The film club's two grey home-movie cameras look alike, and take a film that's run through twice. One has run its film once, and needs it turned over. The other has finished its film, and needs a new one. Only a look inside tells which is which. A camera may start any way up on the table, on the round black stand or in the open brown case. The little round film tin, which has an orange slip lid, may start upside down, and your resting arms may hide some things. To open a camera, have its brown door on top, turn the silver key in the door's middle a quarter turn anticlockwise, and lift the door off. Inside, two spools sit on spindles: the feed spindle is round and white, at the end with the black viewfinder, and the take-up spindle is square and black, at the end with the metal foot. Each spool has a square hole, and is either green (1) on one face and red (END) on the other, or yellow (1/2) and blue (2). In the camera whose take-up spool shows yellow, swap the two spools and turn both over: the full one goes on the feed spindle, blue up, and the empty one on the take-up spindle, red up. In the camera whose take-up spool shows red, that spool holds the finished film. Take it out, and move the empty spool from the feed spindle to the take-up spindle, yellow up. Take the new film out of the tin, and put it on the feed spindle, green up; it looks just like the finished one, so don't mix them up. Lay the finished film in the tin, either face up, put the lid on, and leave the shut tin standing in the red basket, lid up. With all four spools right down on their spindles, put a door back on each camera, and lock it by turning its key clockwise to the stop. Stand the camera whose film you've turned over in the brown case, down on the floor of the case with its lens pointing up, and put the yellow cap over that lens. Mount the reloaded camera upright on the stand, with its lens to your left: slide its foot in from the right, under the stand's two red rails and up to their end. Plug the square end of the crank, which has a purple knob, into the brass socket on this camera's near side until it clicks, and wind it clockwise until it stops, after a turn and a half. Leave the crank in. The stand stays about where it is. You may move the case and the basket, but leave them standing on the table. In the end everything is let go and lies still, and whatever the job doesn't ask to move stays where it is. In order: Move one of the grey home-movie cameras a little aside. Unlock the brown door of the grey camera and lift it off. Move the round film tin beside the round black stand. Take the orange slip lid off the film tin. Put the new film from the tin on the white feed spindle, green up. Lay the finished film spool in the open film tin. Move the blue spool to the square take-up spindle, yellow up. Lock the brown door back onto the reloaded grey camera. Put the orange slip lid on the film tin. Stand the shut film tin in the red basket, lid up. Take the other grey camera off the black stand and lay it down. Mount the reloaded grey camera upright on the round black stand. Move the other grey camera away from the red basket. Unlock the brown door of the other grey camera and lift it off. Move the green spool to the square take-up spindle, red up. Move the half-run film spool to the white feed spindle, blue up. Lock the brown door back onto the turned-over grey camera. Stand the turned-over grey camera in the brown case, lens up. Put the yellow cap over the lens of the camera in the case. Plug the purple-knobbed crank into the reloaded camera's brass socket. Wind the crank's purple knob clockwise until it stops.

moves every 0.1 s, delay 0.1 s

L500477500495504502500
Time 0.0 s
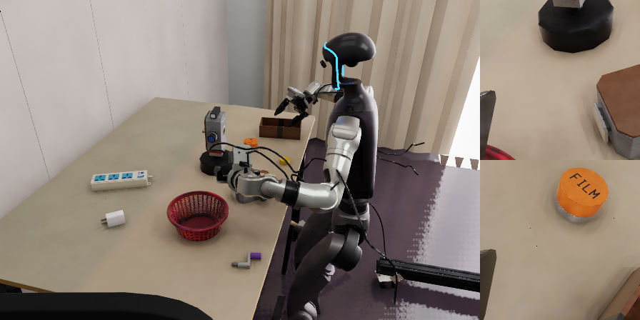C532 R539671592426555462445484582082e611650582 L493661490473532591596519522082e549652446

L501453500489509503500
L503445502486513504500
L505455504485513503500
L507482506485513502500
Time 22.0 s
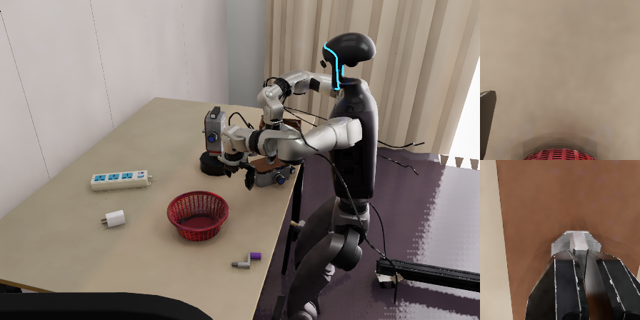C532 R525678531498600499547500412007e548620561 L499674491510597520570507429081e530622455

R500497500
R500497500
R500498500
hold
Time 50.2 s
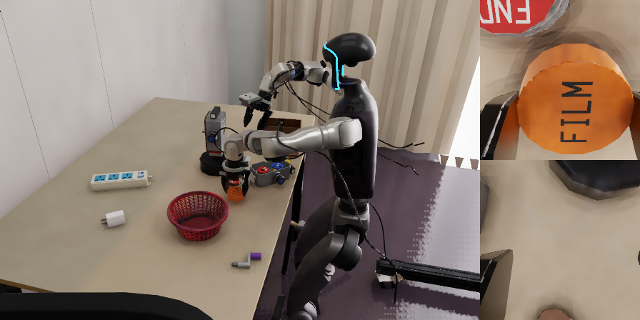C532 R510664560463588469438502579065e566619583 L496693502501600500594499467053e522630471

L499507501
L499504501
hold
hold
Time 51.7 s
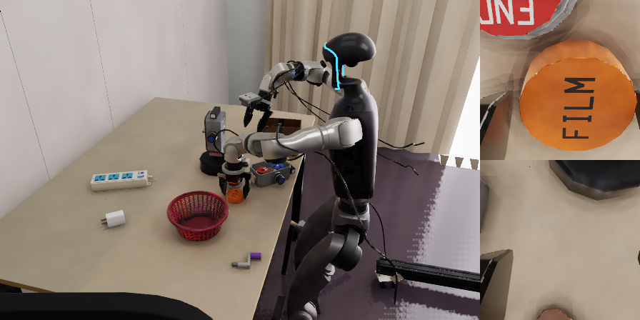C532 R510664560463588469438502579065e566619583 L496693502500600500594500467063e522630471

L499456517500508500500
L499454530500514499500
L499472530499515499500
L498491520499511500500
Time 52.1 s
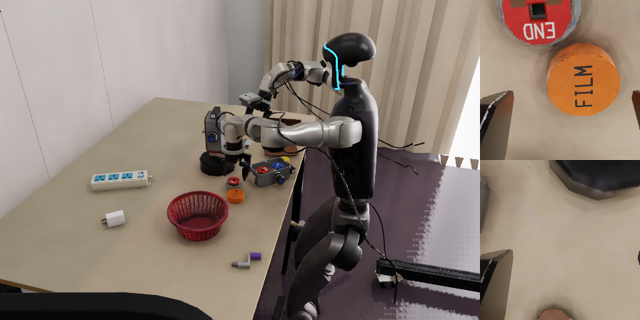C532 R510664560463588469438502579065e566619583 L495679509500600501590500457063e521623474

L498502513499507500500
L497502511499505500500
L497502509499504500500
L497501508499504500500
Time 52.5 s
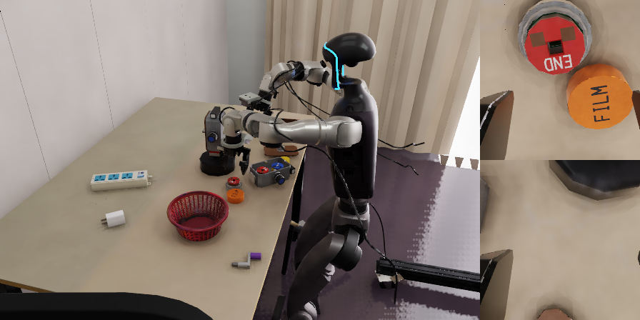C532 R510664560463588469438502579065e566619583 L495679515501600501586499448063e520623479

L498501507499504501500
L498501507499504501500
L498501506500504501500
L498500504
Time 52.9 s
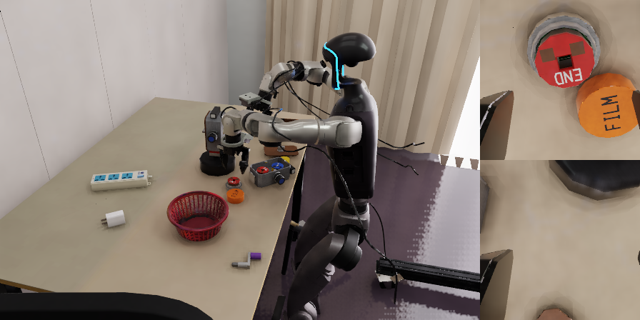C532 R510664560463588469438502579065e566619583 L495679517501600501583499445063e520624481

L498499502
hold
hold
hold
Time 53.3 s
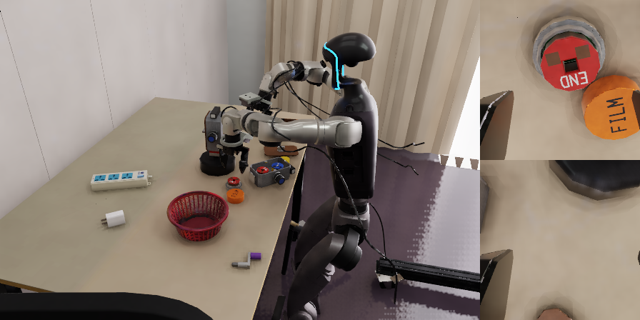C532 R510664560463588469438502579065e566619583 L494679518501600501583500444063e520624482

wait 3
L500503500499492500495
L500506499499484500495
L500510499499478500500
L501514498499477500500
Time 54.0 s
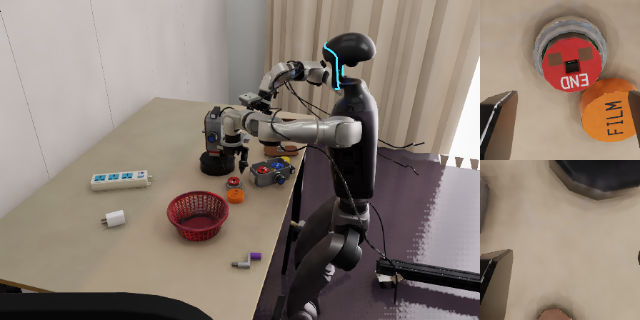C532 R510664560463588469438502579065e566619583 L494681518500600499589499455058e520625484

L501516499500484500500
L500515498500492500500
L500513499500497500500
L500511500
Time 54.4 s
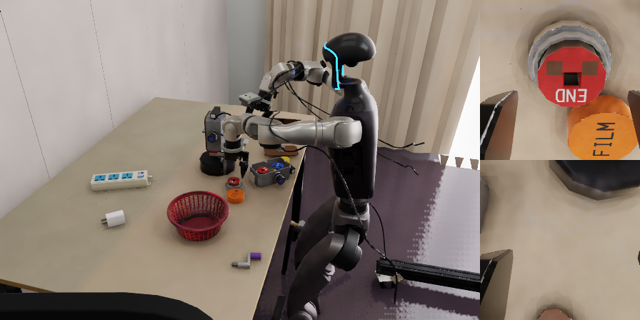C532 R510664560463588469438502579065e566619583 L494686517500600499594499467058e520628485

L500511500
L500510499
L501510499
L500510499
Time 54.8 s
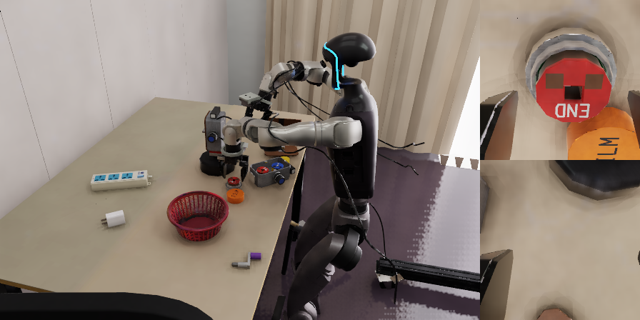C532 R510664560463588469438502579065e566619583 L494689517500600498595499468058e520630486

L500507500
L500504500
hold
hold
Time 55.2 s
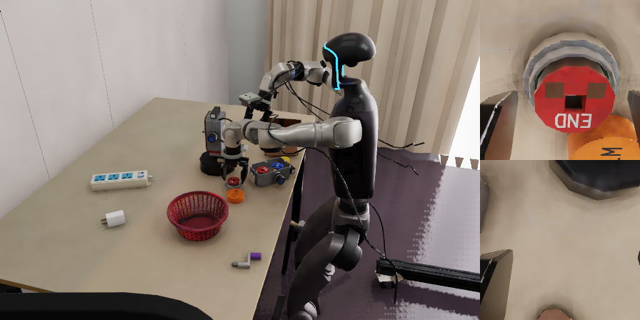C532 R510664560463588469438502579065e566619583 L494690517500600499595499468058e520631486

hold
hold
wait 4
R500500499500495507490 L500500499500500500460
R500499499501491514490 L500500499500500500460
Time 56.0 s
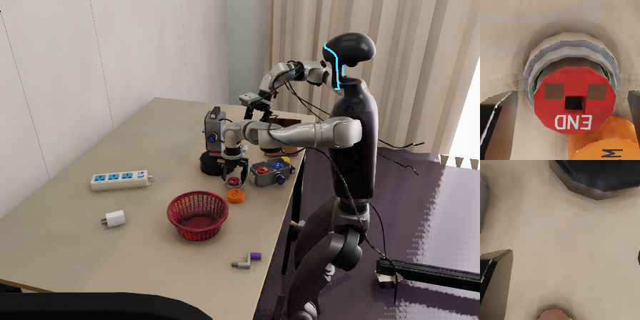C532 R510664560462587468438502579062e568620584 L494691517500600499595499468045e520631486

R500498498503487519493 L500500500500500500460
R498497495503486521500 L500500500500500499462
R499496494503486521500 L500499500500500499462
R499495494503486521500 L501499500500500500462
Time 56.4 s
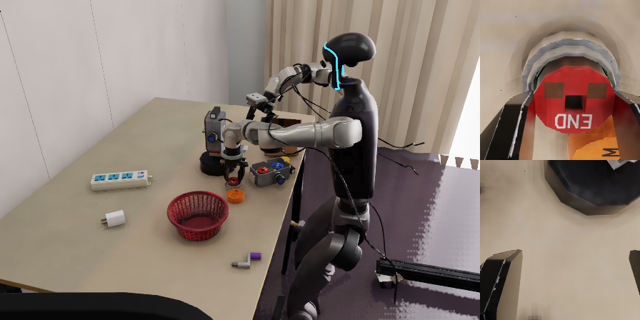C532 R510665560449578464429486569056e575622588 L494691517500600499595499468039e520631486

R500494494503486521500 L504487502501500499490
R501494493503486521500 L507474503503499498490
R502495493503487519500 L516466508507498495490
R502494493502488517500 L524466512510497492490
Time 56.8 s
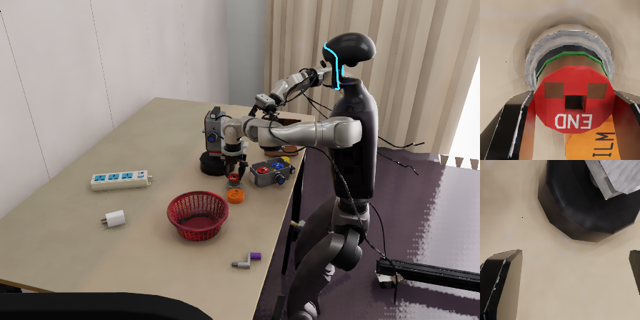C532 R511664559438567458425467558056e582624590 L496684517501600501595499469039e520628484

R502495494502490515500 L529469515512498491490
R503495494502489516500 L530469516515497490490
R505495494503488518500 L530469516517496488490
R506494493503487520500 L526471515519496487490
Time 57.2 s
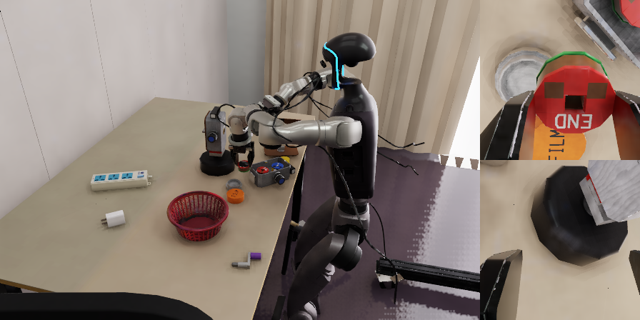C532 R512663557433556451426452547056e586626591 L505674521513598516596492473039e521624478

R507494493503487521500 L523475514520496486490
R508493492502487521500 L520478512521496486490
R509493492502487520500 L518478512521496487490
R510493492502487520500 L516479512521496487490
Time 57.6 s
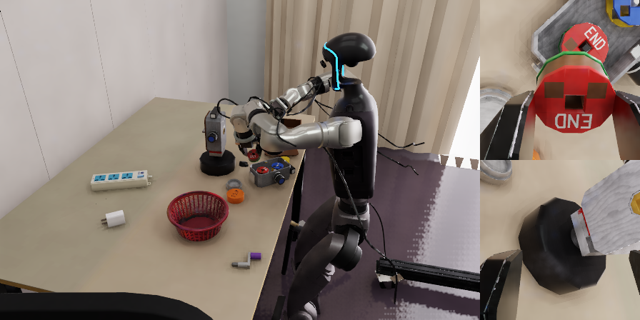C532 R514661556429540443434433535056e589629591 L512668524527589538595481476039e522626471

R511493492503487520500 L515479512521496487490
R512494490502486519500 L514480511521496487490
R513494490502486519500e502515499 L514479511521496487490
R514494489502486519500e501516498 L513479510521496488490
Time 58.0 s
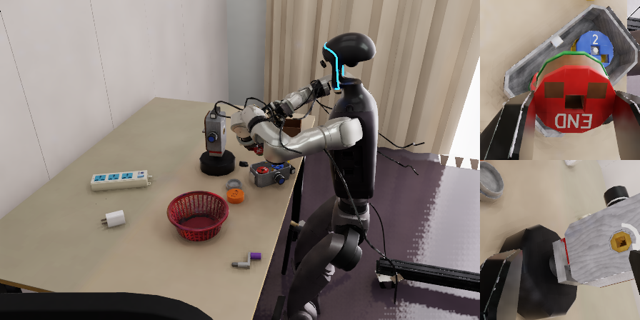C532 R517659553431526433447418523056e589632591 L517663527536573558593471477039e524630466

R514492490502487520500 L512479510522496488490
R514490489503487520500 L512479509522496488490e508520488
R516493489502487519500 L511479509522496488490e509521489
R517494489502487519500 L510478508522496488490
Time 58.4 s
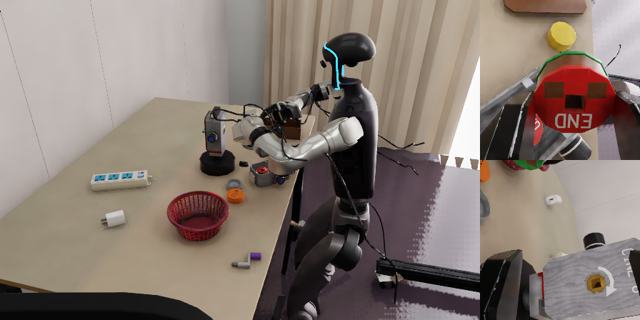C532 R520656550436514425464408514056e589636590 L520660529542554573590463476039e526635461

R517494489502487518500 L509478508522496488490
R517494489502488517500 L509479507521496489490
R516494490501489515500 L508481506519497491490
R514496492501491512500 L507483505516497492490
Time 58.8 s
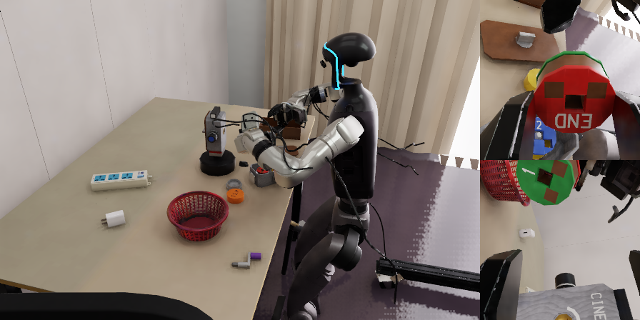C532 R525653546447502415486401506056e588639589 L524655531543528586585455472039e530642458

R509498495500494507500 L504487504510499495490
R507499496500496505500 L504488503509499496490
R507498495499496505500 L504490502509499496490
R509497495499495506500 L504490502510498495490
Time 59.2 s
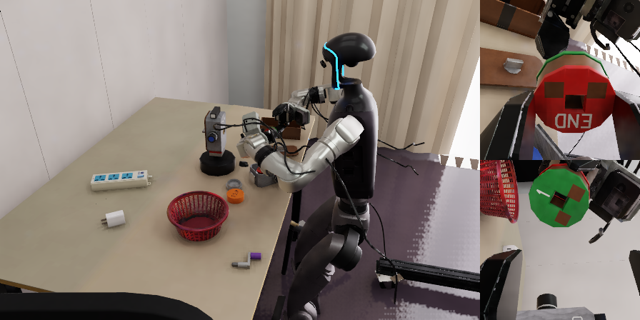C532 R527652545452499412496400504056e588641589 L525653532542518589583452470039e532645457

R510497493499494507500 L504489502510498495490
R510497494500494506500 L504489502510498495490
R507499495499496504500 L503491501507499496490
R505500497 L502492501505500498490
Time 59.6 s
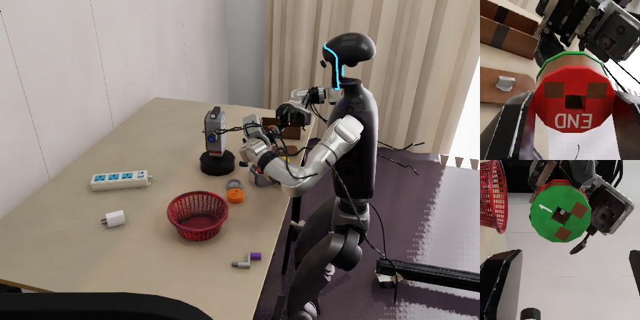C532 R530650543457496410504400502056e588641589 L526651532541508591581451468039e534648456

R503500498 L502494500503501499490
R503500498 L502495500
R503500498 L501495500
R502500498 L501495500
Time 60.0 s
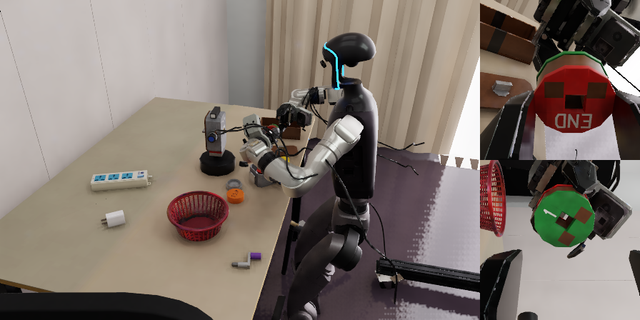C532 R530651543458496409504400503056e588642589 L526651532541507591581451467039e534648456

L501496500
L501497500
hold
hold
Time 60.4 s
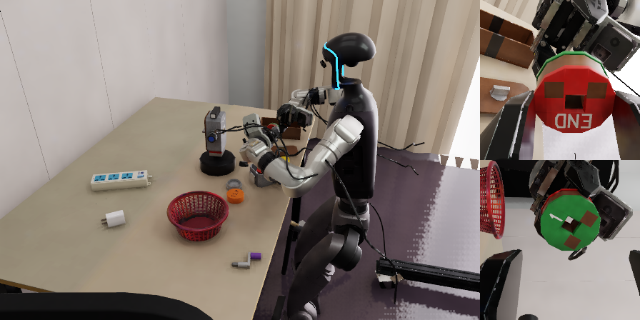C532 R530650543458495409504400504056e588642589 L526650532541505591580451466039e534648456

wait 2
R499500495
R497499490
R495499487
R494499486
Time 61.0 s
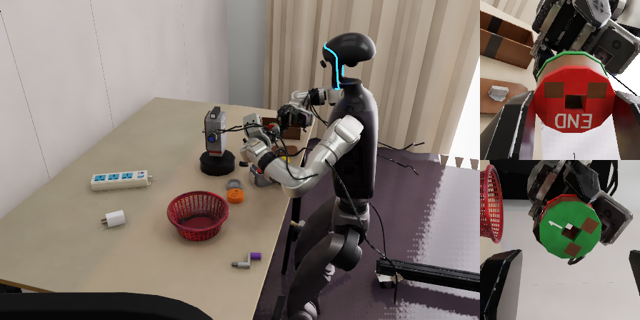C532 R530650540459494409503400505056e587643588 L526650532541505591580451466039e534648456

R494499488
R494499489
R496499494
R496498494
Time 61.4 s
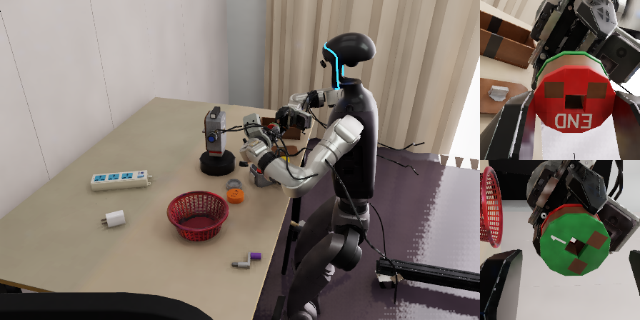C532 R528650536459494409503400505056e586644588 L526650532541505591580451466039e534648456

R496499494
R496498492
R496499492
R496499493
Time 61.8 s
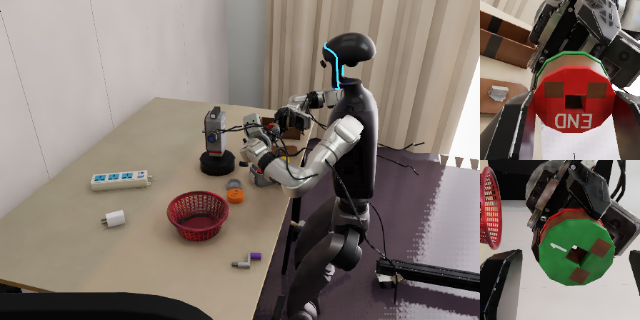C532 R527650534458494409503400505056e585644587 L526650532541505591580451466039e534648456

R497499496
R498499498
hold
hold
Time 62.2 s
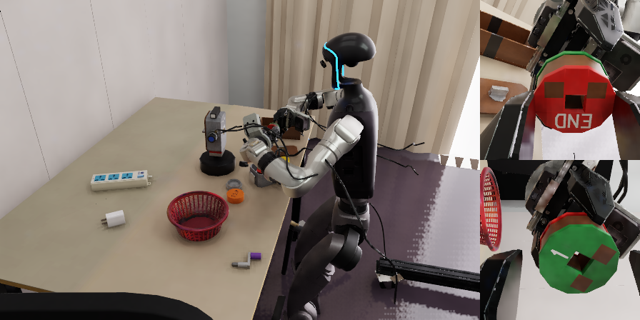C532 R527650533458494409503400505056e585645587 L526650532541505591580451466039e534648456

hold
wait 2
R500499500500500501460
R500500500500500501460
R500500500500500500460
